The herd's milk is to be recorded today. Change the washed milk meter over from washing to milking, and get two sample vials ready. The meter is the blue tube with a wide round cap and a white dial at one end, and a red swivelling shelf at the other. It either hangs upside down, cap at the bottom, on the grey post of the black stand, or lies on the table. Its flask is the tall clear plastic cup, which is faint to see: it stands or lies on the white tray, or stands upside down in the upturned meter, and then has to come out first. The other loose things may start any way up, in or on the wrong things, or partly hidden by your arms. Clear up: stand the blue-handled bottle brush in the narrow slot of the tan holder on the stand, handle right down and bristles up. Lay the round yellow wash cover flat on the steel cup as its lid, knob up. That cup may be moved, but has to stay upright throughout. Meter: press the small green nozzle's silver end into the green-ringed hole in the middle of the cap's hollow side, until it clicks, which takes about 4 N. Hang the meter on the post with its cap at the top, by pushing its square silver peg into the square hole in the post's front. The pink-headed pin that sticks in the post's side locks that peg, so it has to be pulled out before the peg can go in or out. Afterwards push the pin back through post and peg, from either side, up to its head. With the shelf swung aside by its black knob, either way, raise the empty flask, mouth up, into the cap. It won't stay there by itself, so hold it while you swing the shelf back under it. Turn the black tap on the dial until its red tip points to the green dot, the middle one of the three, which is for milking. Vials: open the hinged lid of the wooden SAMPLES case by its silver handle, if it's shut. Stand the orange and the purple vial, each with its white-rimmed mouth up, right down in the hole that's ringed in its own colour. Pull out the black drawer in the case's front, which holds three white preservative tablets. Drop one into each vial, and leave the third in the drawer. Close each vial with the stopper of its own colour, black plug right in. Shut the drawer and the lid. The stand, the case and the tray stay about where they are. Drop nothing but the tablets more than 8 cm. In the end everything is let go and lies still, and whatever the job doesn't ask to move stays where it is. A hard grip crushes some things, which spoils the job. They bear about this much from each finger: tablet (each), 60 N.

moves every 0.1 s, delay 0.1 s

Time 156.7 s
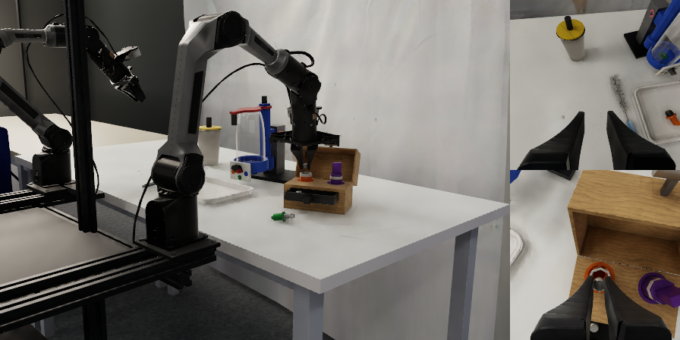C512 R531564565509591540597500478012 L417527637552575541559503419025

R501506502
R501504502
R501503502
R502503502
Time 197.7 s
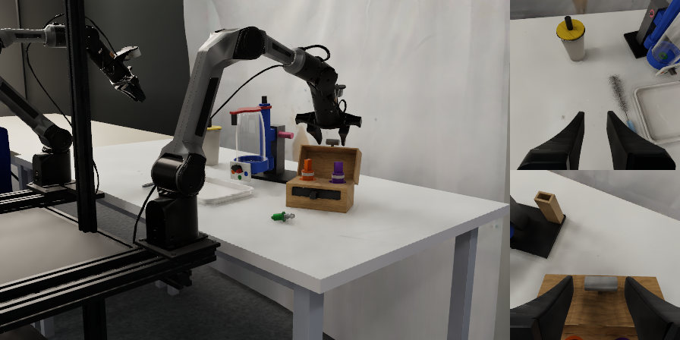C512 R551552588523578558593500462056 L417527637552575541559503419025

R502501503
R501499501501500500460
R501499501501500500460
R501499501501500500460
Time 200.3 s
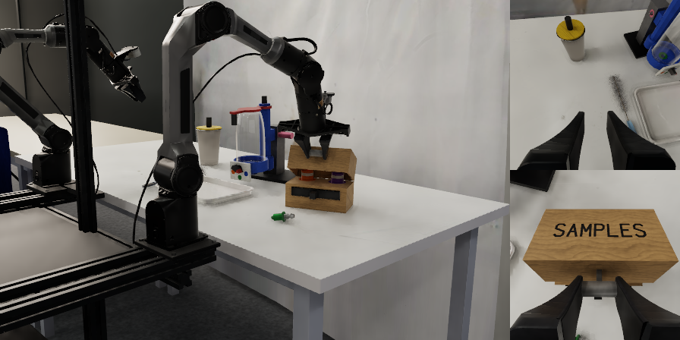C512 R536556552518588544592500461034 L417527637552575541559503419025

R496520491497499502490
R497519493497499501490
R497519494497499501490
R498517495
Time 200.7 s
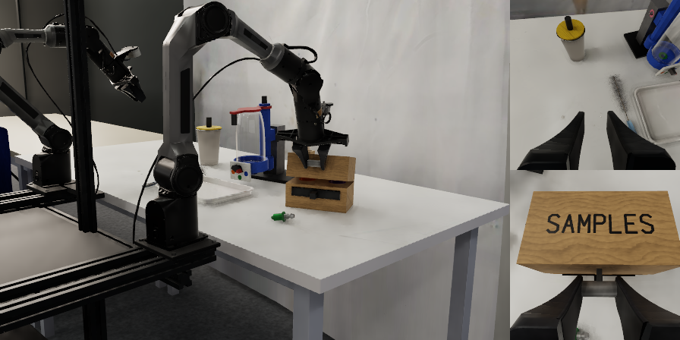C512 R535561549517590541592500461034 L417527637552575541559503419025

R498514496
R498513497498500501490
R498513497
R498511497
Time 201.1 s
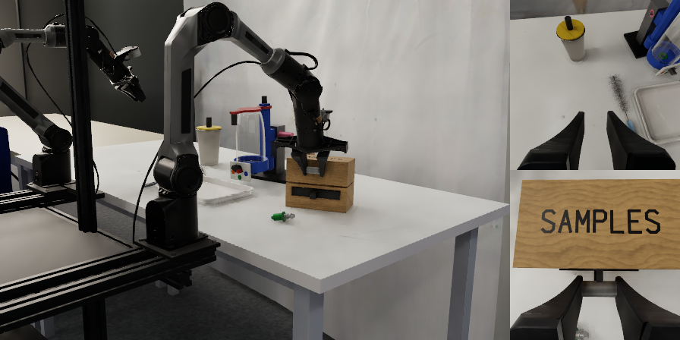C512 R534564548516590539592500461034 L417527637552575541559503419025

R499509498
R499507499
R499506499
R499506499
R499507499
R499507499
R499506499
R499506499
R499507499
R499507499
R499506499
R499506499
R499506499
R499503500 L493500505500496500500
R499500500 L487500510501492499500
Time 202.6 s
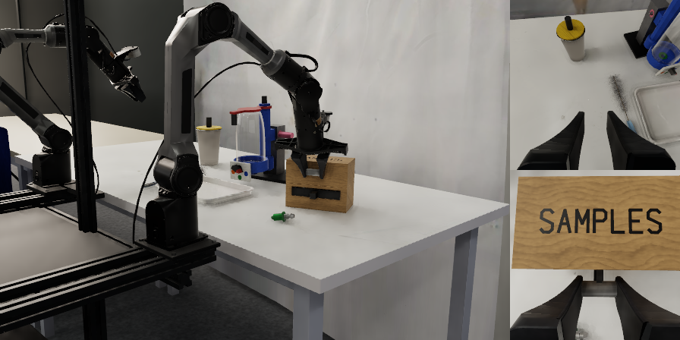C512 R534565547516591539592500461034 L417527637552575541559503420025

R499500500500500500517 L475500516501486499500
R499500500500500500517 L466501520501482499500
R499500500500500500514 L471503515501486500500
R498496498 L468504513501485500500
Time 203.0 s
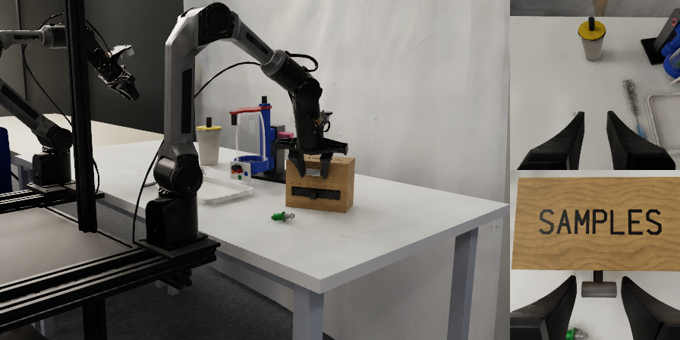C512 R534565547516590539592500461049 L410526643547573550571502429025

R497492496 L464505513501483500500
R497492496 L469505510500486500500
R494484493 L467506508500485501500
R493477490 L463506507500483501500
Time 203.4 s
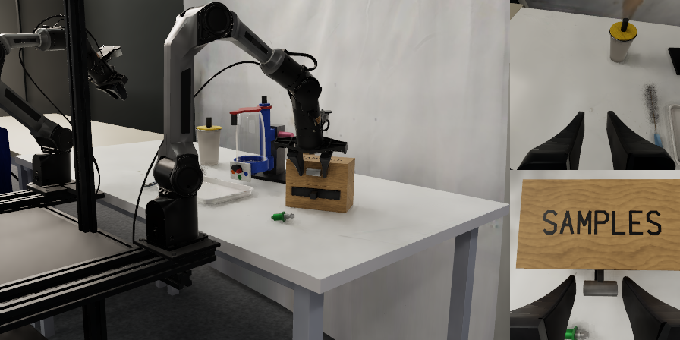C512 R534564547516590540592500462050 L399526647538571559582503443025

R495480490 L471506503499486500500
R488478493499499502500 L468506502500484500500
R480476496499497503500 L462506502500481500500
R483481497499497503500 L470506501500485500500
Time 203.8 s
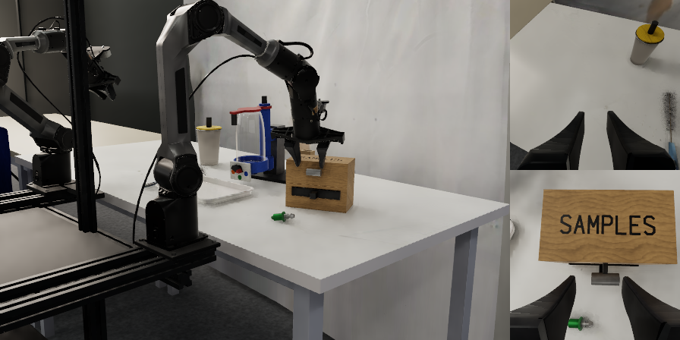C512 R531558546515590541593501463050 L389527649527570566591503459025

R476483502499496503495 L472507498500487500500
R469484507499494504495 L473507497500486500500
R465483510498493505500 L471507497500486500500
R462483510498493505500 L481506497499490499500
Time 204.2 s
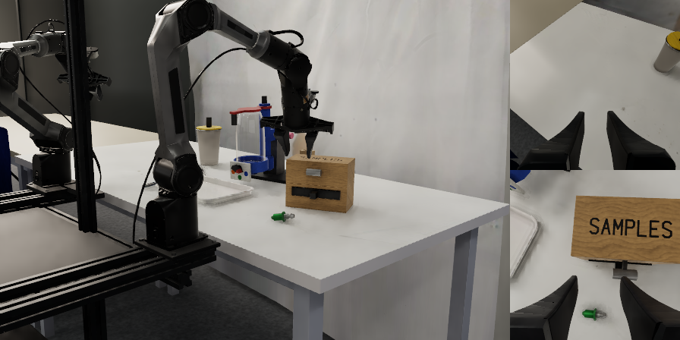C512 R522552549508591542595506469046 L378527650514568572597503478025

R461483510498493505500 L490505497499495500500
R460484509498494505500 L499505497
R460485509498494506493 L501505497
R459486509497495506493 L501504497
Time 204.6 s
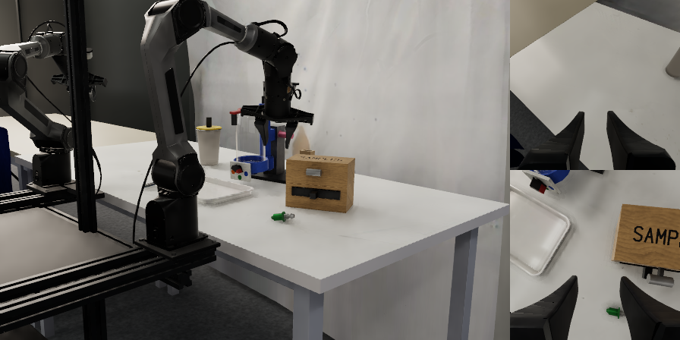C512 R511547553500591541597510476044 L375527650511568573598503482025

R460487509497495506500 L500504497
R460488510496496506500 L500504497
R460489510496496506500 L500504497
R461490510496497505500 L499504497
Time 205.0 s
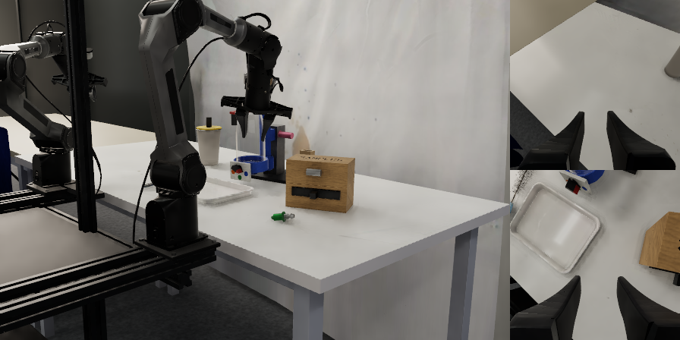C512 R497544559491592539597517483039 L376527650511568573598503482025

R462493512495499505494 L499504497
R462496514494500505494 L499504497
R465498514493501505500 L500504497
R467504517491503504500 L500504497
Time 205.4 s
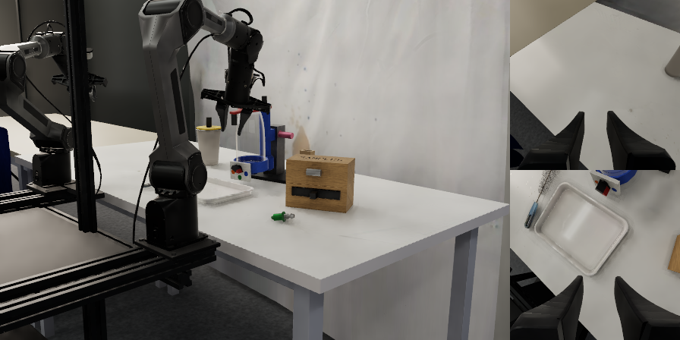C512 R484541565485592535596522485033 L376527650511568573598503482025

R468507519491504503500 L500504497
R470509519491505503500 L499504498
R472511520491506502500 L500504498
R473513522491507500500 L500504497
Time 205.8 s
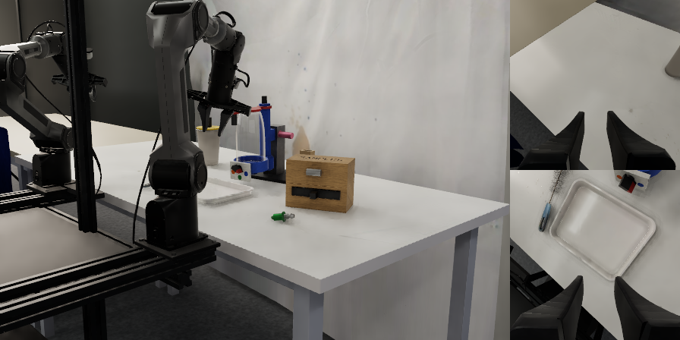C512 R472544573481594528595526480033 L375527650511567573598503482025

R475514523491507499500 L500504497
R477516524492508498500 L500504498
R478518525492508497500 L500504498
R479518524493508497500 L500504498
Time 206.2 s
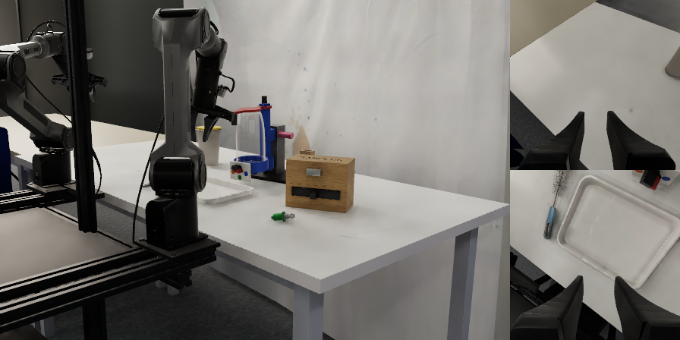C512 R462549581482596521593524471033 L375527650511568573598503482025

R480519525494509496500 L500504498
R480519525495509496500 L500504498
R481519525496509496500 L500504498
R481519526497509495500 L500504498
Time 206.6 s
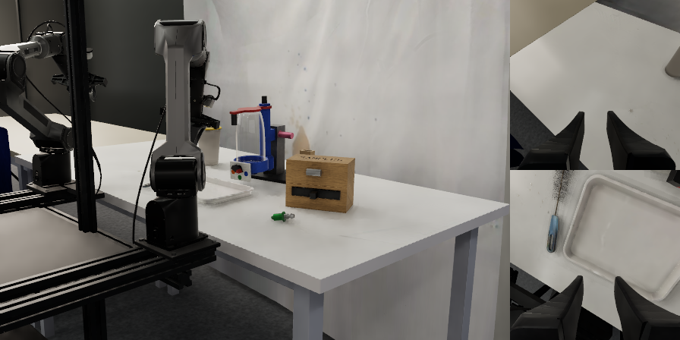C512 R454556590486598516591519462033 L375527650511568573598503482025

R481519527498510495500 L500504497
R481519526499510495500 L500504497
R481519527500510496500 L500504498
R481518527501510496500 L500504498
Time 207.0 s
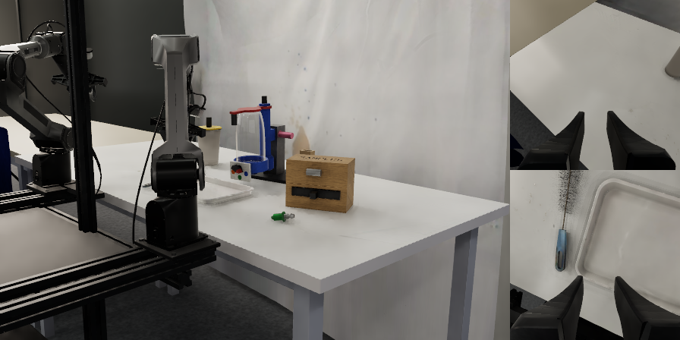C512 R446564600491599514588514454033 L375527650511568573598503482025

R483516526502509497500 L500504498
R490510518501507497500 L500504498
R492508516502506498500 L500504498
R493506514502505498500 L500504498
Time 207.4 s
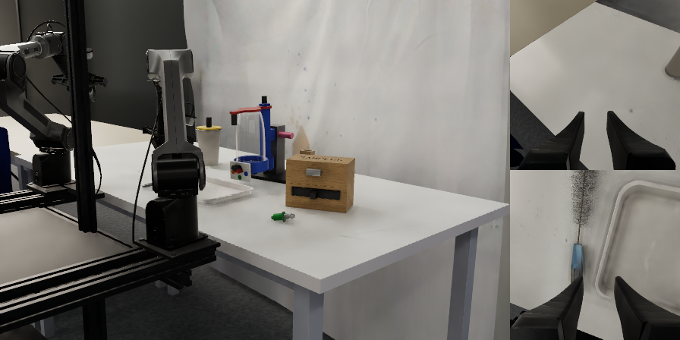C512 R439570607494599515584513447033 L375527650511568573598503482025

R494506513502505498500 L500504498
R495505511502504498500 L500504498
R496503509502504498500 L500504497
R497502508501503498500 L500504498
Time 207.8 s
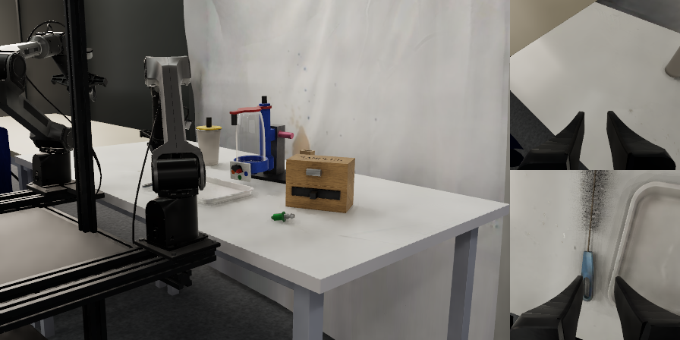C512 R436573611495598517582514444033 L375527650511568573598503482025

R498501508501503498500 L500504498
R499501507501503498500 L500504498
R500502504501503498500 L500504498
R501502503500503498500 L500504498
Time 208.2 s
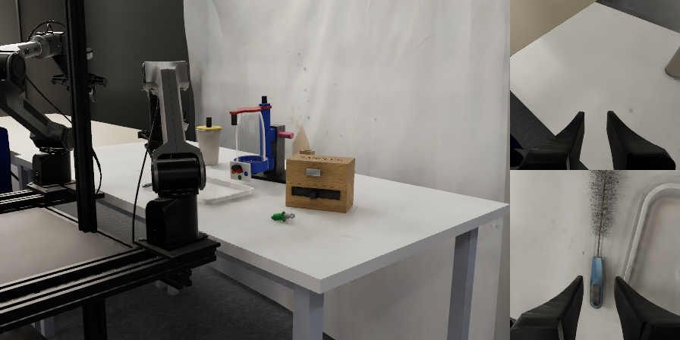C512 R434575614495598519580515442033 L375527650511568573598503482025

R502500503 L500504497
R503498502 L500504498
R504497500 L500504498
R504497499 L500504498
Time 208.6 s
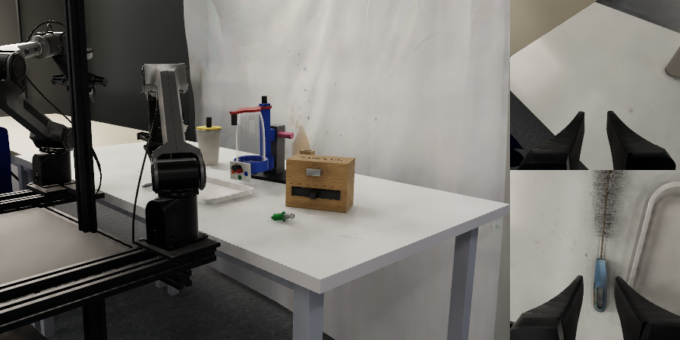C512 R433576615496598519579515441033 L375527650511568573598503482025

R505497499 L500504498
R505498498 L500504498
R505498498 L500504498
R505498498 L500504497
R505498498 L500504498
R505498498 L500504498
R505498498 L500504498
R505498498 L500504498
R505498498 L500504498
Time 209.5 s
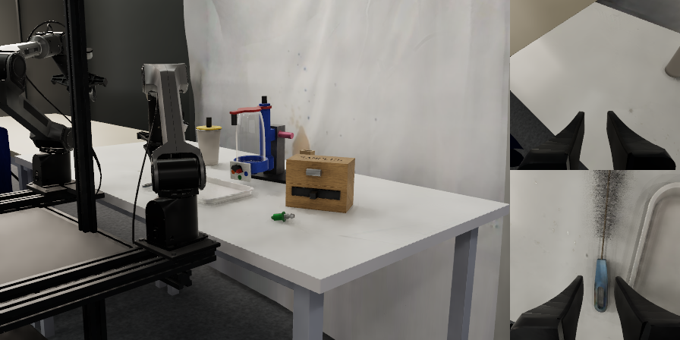C512 R433575615496598519579515441033 L375527650511568573598503482025

R504498498 L500504498
R502498499 L500504498
R501498500 L500504498
L500504498
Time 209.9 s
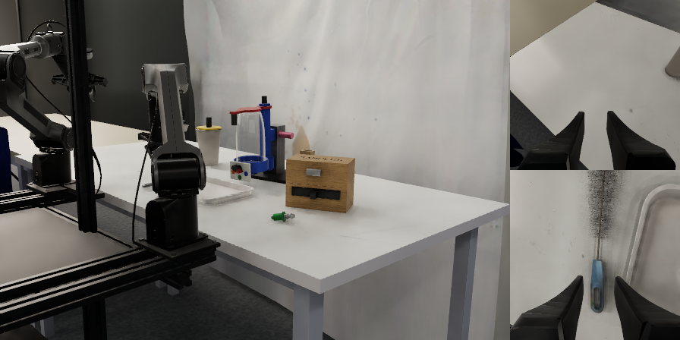C512 R434575615498598519579513440033 L375528650511568573598503482025

R500498500 L500504498
L500504498
L500504498
L500504498
L500504498
R500501501501500500500 L500504498
R499504503502500499500 L500504498
R499509504503500499500 L500504498
R498514505504499500500 L500503498
R499517505 L500503498
R500515505 L500503498
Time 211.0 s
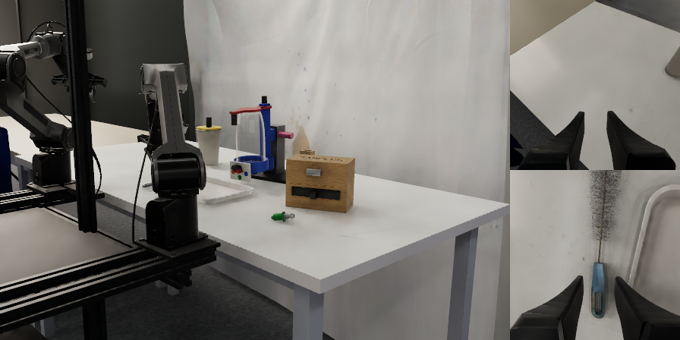C512 R434578616498598521579514441033 L375528650511568573598503482025

R500513505 L500503498
R500511503 L500503498
R500511502 L500503498
R501511503 L500503498
